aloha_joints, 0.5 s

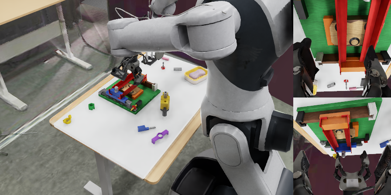R joints 33 -100 -101 -88 -164 29 27, 436 -152 165, 5 37 -93, -99 15 1, 108. L joints 9 -87 13 -59 -156 30 64, 437 8 111, 1 3 -100, 100 -4 1, 76. Camera -219 846 883, 43 -64 -64, -83 -56 0
[0.165, -1.520, 0.235, -1.025, -2.721, 0.527, 1.109, 0.63, 0.571, -1.748, -1.763, -1.535, -2.858, 0.503, 0.477, 0.89]

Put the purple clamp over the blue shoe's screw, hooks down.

[0.200, -1.331, 0.252, -1.416, -2.653, 0.370, 1.217, 0.46, 0.571, -1.748, -1.763, -1.535, -2.858, 0.503, 0.477, 0.90]
